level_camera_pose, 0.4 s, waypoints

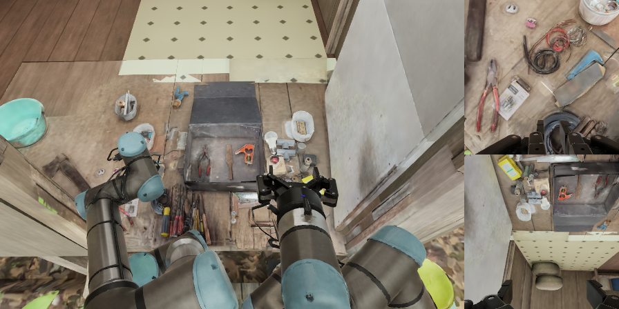R 124 520 291, 10 50 86, -100 5 8, 87. L -335 942 472, -15 98 9, 72 5 69, 22. Camera 1086, -1 84 54, 100 1 0
R531630323510550586400505508087 L416735368485598509572505569022

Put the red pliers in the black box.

L391748352480598506556506583022
